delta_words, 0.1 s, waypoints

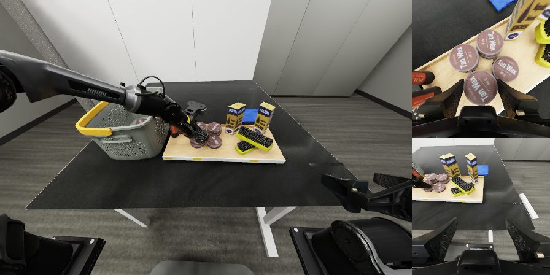R 309 237 124, -1 63 78, 100 -1 2, 106. L -42 356 392, 31 85 43, 82 0 -58, 72. Camera 439, -1 68 73, 100 1 0

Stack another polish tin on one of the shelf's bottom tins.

R right 0 tipaway 0 L down 6 tipaway 0 open 13
